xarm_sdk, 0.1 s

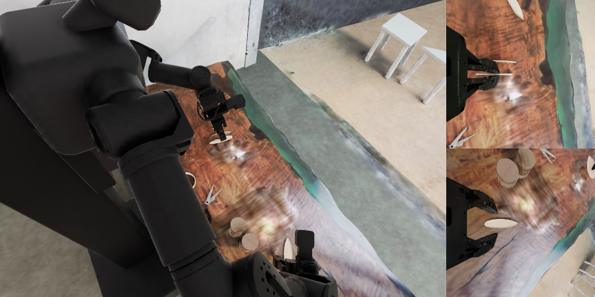R 270 -502 16, 27 32 -91, 78 -63 1, 59. L 344 45 46, 17 -4 -98, -20 -98 1, 4. Camera -21 -528 960, 30 47 -83, 84 -54 0
right.set_servo_cartesian([269.9, -502.2, 16.4, 179.6, -24.8, 51.3])
right.set_gripper_position(532)
left.set_servo_cartesian([343.7, 45.4, 46.3, 179.7, -10.1, -11.5])
left.set_gripper_position(37)

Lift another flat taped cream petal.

right.set_servo_cartesian([271.3, -502.1, 13.4, 179.5, -25.0, 51.3])
right.set_gripper_position(542)
left.set_servo_cartesian([341.8, 44.7, 37.1, 179.5, -10.0, -11.4])
left.set_gripper_position(0)
